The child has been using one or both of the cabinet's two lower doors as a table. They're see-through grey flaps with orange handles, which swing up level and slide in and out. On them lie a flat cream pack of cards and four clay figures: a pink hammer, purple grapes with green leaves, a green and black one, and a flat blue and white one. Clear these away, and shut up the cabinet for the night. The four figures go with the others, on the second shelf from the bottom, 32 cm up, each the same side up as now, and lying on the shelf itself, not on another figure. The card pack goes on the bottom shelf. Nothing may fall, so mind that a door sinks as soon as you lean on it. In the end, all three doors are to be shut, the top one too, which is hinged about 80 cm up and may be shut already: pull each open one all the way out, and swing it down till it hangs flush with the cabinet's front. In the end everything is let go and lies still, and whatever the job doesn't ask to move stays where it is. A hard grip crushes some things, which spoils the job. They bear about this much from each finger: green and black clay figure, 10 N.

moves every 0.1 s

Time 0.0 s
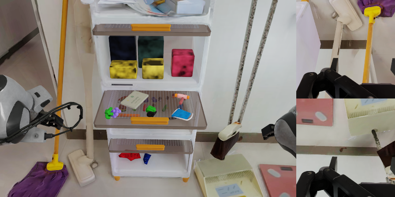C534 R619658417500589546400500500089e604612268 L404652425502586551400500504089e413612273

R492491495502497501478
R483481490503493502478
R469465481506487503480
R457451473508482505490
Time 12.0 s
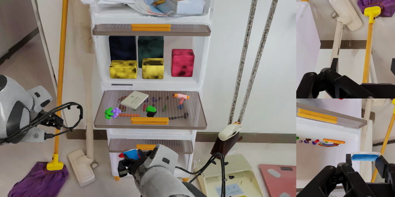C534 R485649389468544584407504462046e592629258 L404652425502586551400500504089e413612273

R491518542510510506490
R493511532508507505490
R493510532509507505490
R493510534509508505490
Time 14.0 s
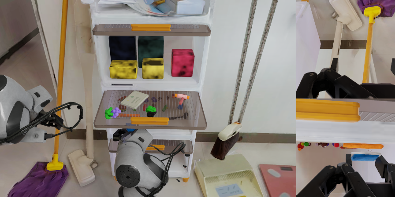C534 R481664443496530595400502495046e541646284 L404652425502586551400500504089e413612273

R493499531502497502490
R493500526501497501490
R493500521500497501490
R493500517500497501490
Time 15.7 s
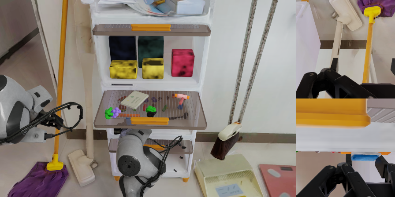C534 R479668455494529596400500494046e535646295 L404652425502586551400500504089e413612273

R500500501500498500514
R500500500500499500514
R500500500500499500508
hold
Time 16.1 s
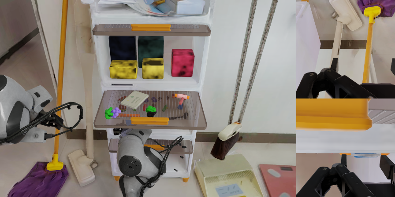C534 R479668456493529596400500492060e535646295 L404652425502586551400500504089e413612273

R501498499
R501499499
R502499499
R502499499
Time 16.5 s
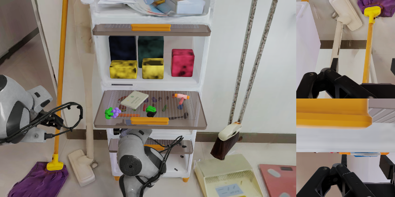C534 R479668456492529595400500492060e535645295 L404652425502586551400500504089e413612273

hold
hold
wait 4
R501494491
R502488483
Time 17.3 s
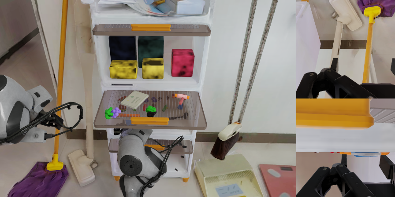C534 R479668455492529595400500492060e535645294 L404652425502586551400500504089e413612273

R503483472
R505481464
R507485457499501499508
R509489453499500499508
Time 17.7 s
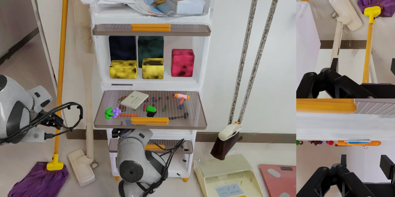C534 R478663445490529595401499490064e540644286 L404652425502586551400500504089e413612273

R510492454499499499507
R511494454500497498500
R512496454500496498500
R512496453500494499500
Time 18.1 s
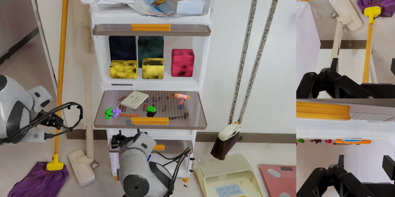C534 R479662430485529595401500485068e549643276 L404652425502586551400500504089e413612273

R511496464500496499500
R512493464498494499500
R513489464497493499500
R514487462495492499500
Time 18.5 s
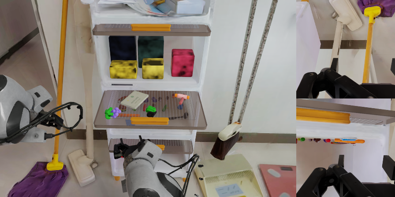C534 R482660419480530593402502478068e560640267 L404652425502586551400500504089e413612273

R516485459492491498500
R518483458490490497500
R520482458489490496500
R517489468490493496500
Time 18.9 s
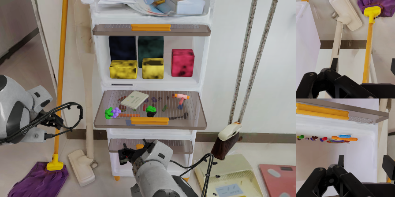C534 R486654406471536589405502469068e575631262 L404652425502586551400500504089e413612273

R517489469489493495500
R517487468490492494500
R519481465490492493500
R516484470491493495500
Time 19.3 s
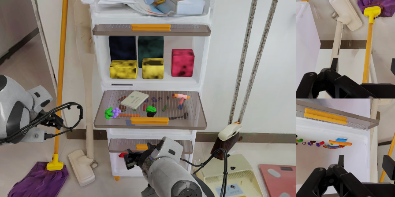C534 R491650397466546582408503460068e591624261 L404652425502586551400500504089e413612273

R520477463490491494500
R525470458490488494500
R530458458491486494500
R533449459493484496500
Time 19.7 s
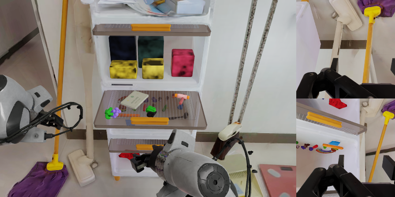C534 R496642385458556571415502448068e609619263 L404652425502586551400500504089e413612273

R536440468498482498500
R538433477502481500500
R539432485504482502500
R538433490505482502500
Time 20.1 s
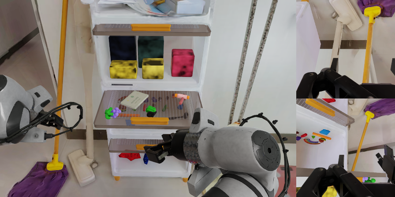C534 R504624379443556560428501431068e628618268 L404652425502586551400500504089e413612273

R535442498505484502500
R532449504504486502500
R529459515503487501500
R526466523502488501500
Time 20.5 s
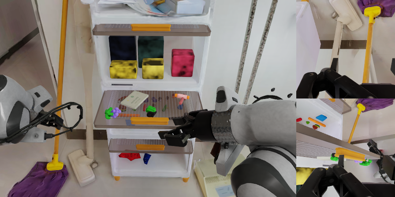C534 R513612381433552552439502421068e639616274 L404652425502586551400500504089e413612273

R523475533501489500500
R518482539500489500500
R514486539500491500500
R512488542500491500500
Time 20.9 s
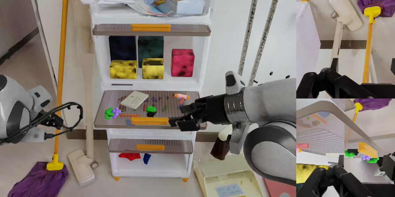C534 R519610392428553544448501414068e644611282 L404652425502586551400500504089e413612273

R511487544500492500500
R512486547501492500500
R510485538501494501500
R511485538501494501500
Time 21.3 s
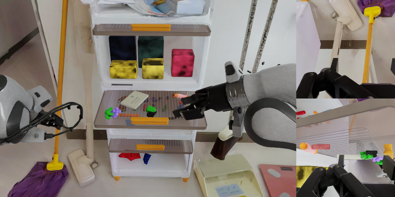C534 R522611404424553538456501410068e645604293 L404652425502586551400500504089e413612273

R511485537501494501500
R512484536501494501500
R511485533500495501500
R510485527500495501500
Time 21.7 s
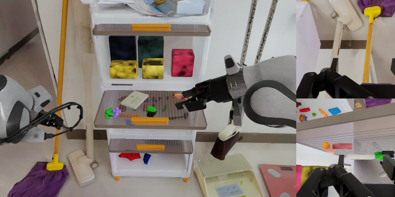C534 R524612414422553534461501408068e646600301 L404652425502586551400500504089e413612273

R509485521500496500500
R509484516500496501500
R509484513
R509484511
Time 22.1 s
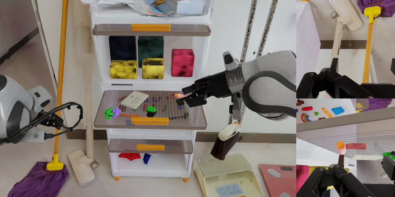C534 R525612419421553532463501407068e645598305 L404652425502586551400500504089e413612273

R510485510499498501500
R510485510
R510484511499497501500
R509484508
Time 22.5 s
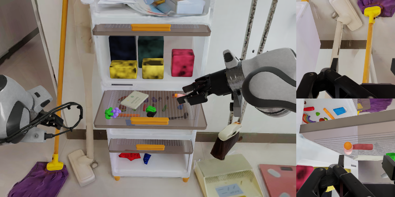C534 R525612422421553530465501406068e645598307 L404652425502586551400500504089e413612273

R508484506
R507484503
R507484501
R507485501
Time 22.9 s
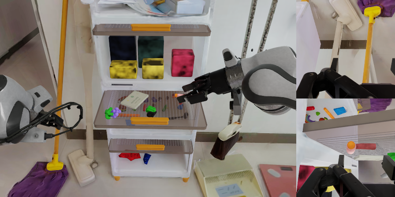C534 R526612423421554529466501406068e645597309 L404652425502586551400500504089e413612273

R508485501
R507487501
R505491500
R503495498
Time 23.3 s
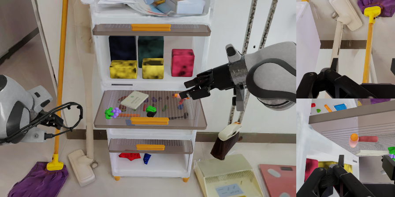C534 R527608424420552529466500406068e645597309 L404652425502586551400500504089e413612273

R502499498
R501501498
R501502499
R501502499
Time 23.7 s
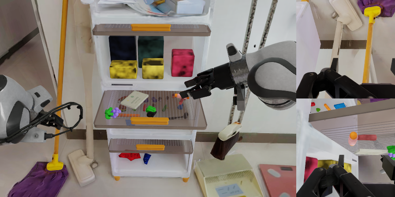C534 R527608423420552528467500406068e646597309 L404652425502586551400500504089e413612273

R501502499
R500502499
R500502499
R500502499
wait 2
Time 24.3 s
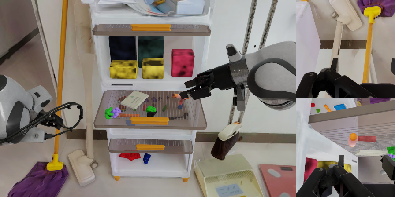C534 R527608423420553528467500406068e646597309 L404652425502586551400500504089e413612273

hold
hold
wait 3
R498508501
R496516502
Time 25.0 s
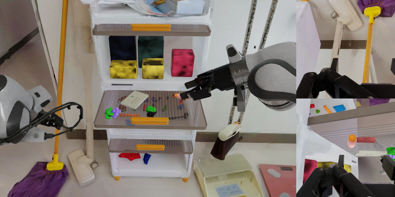C534 R527608423420553528467500406068e646598309 L404652425502586551400500504089e413612273

R495523503
R494526504
R495518504
R497510504
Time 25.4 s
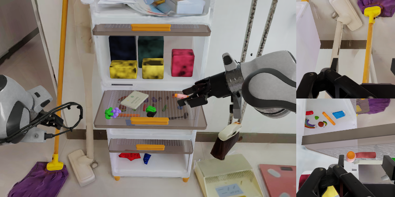C534 R526616423421554528466498406068e646598310 L404652425502586551400500504089e413612273

R499502504503499501500
R500499505503499501500
R500499504503499501460
R499499503502500501460
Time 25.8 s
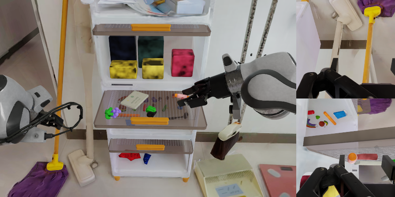C534 R526616423421553529466500406061e647598310 L404652425502586551400500504089e413612273

R499500502501500501460
R498500501500500501460
R499500500500500501460
R499500501500500500460
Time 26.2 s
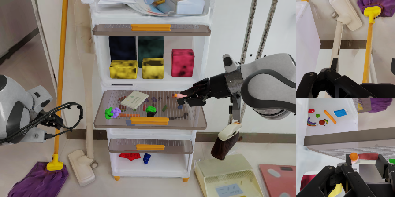C534 R526616423420552529466501406047e647598310 L404652425502586551400500504089e413612273

R499500501500500500460
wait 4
R499490500
R500481500
R500473500
R499468499
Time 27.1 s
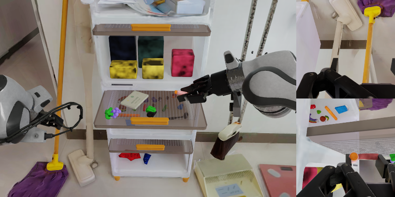C534 R526612424419551530466502406047e646598310 L404652425502586551400500504089e413612273

R499476498
R499485498498500498490
R500494499497501497490
R500498499497501497490
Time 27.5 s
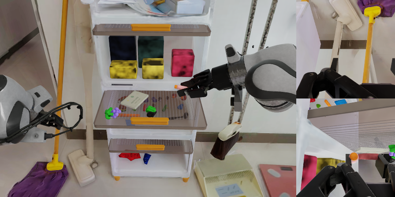C534 R525608424419550529467502406047e646597310 L404652425502586551400500504089e413612273

R501498499497501497490
R501498498498501498490
R502498499498502498490
R503499500
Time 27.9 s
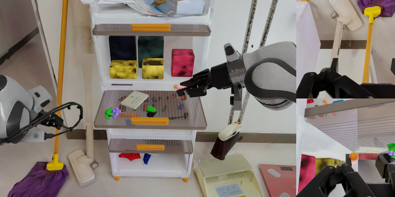C534 R525607423419551529467500406047e645597310 L404652425502586551400500504089e413612273

R503501501
R502501501
R501501501
hold
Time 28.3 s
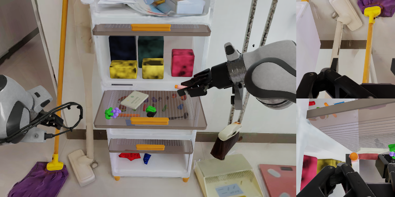C534 R526607424420552529466500406047e644597309 L404652425502586551400500504089e413612273

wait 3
R496499487501502500490
R491499475501504500490
R487499462501506500490
R487500455502508500490
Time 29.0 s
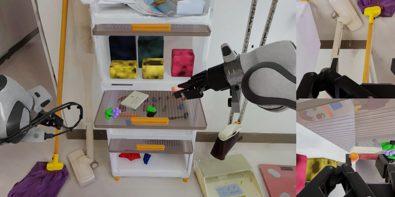C534 R521606417422554531463500407047e643597306 L404652425502586551400500504089e413612273

R489501452502509501490
R496502464502508502490
R497502465503508502490
R497502464503508502490
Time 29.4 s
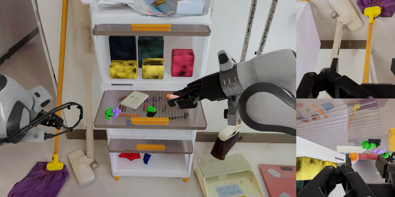C534 R517605405424554536457501410047e642601297 L404652425502586551400500504089e413612273

R493501459503509502490
R496501467502508502490
R496501466502508502490
R496501466503509502490
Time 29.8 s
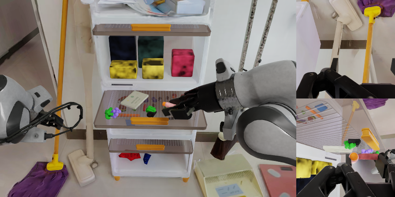C534 R512605393427554542451501413047e641605288 L404652425502586551400500504089e413612273

R494500461503509502490
R497500470503508501490
R498504470503509502490
R498508469502510502490
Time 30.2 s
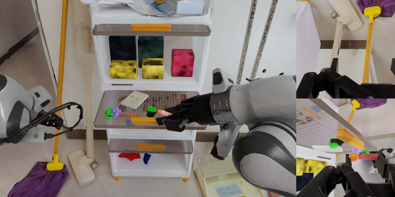C534 R508605383430553548445502416047e639610281 L404652425502586551400500504089e413612273

R497516470502512502490
R497523472503513502490
R501533482504515503490
R504540490505516504490
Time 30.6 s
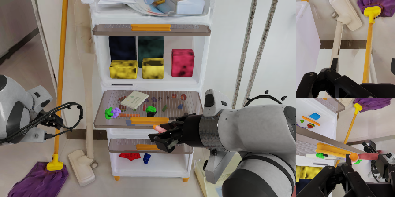C534 R504613374436553555436503423047e636616272 L404652425502586551400500504089e413612273

R507543501506517505490
R509544508506516506490
R510538511506514506490
R513535517506514507490
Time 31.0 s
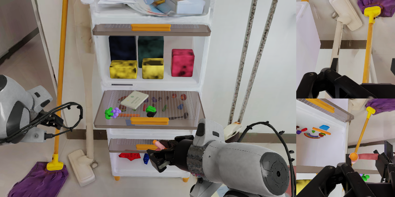C534 R504626374444551565426505433047e631623265 L404652425502586551400500504089e413612273

R514533521506515507490
R515528521506514507490
R517525527507515507490
R519522531508516507490
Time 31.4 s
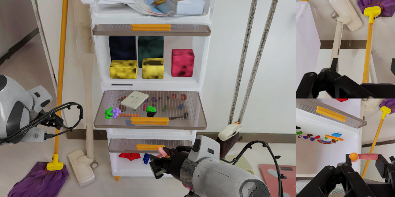C534 R506639380454547575416505446047e624629259 L404652425502586551400500504089e413612273

R520521534508516507490
R522520537508516507490
R523518539508516507490
R523517539508516507490e455530484
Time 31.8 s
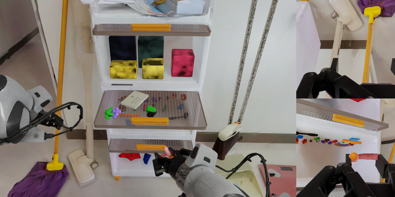C534 R511648390465543583409505459047e614633255 L404652425502586551400500504089e413612273

R518510530508512506490e464528487
R518509530508512505490
R518509531509513505490
R519512535509515506490
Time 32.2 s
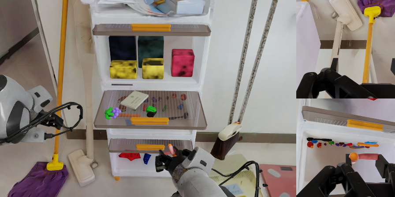C534 R516656400478539589403504474047e600638253 L404652425502586551400500504089e413612273

R516507528508512505490
R515504532508511505490
R512501535507511505490
R509501537507511505490
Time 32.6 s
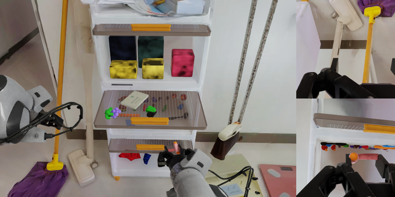C534 R521662410490535593401503488047e587642254 L404652425502586551400500504089e413612273

R506499542506511504490
R503496546505511503490
R501494549505510503490
R497493537504507503490
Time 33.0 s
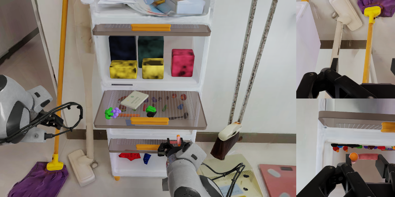C534 R525664423502533595400503501047e571643260 L404652425502586551400500504089e413612273

R496494537504504503490
R494496538503503503490
R494497535502502503490
R495497540502501503490
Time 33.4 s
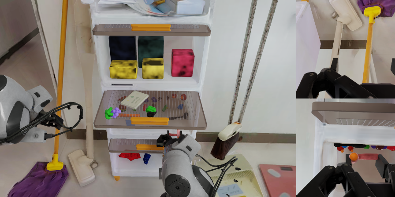C534 R525665433507531595400503507047e559643266 L404652425502586551400500504089e413612273

R494497541502499503490
R494497536501498503490
R495497532501498502490
R494497526501497502490
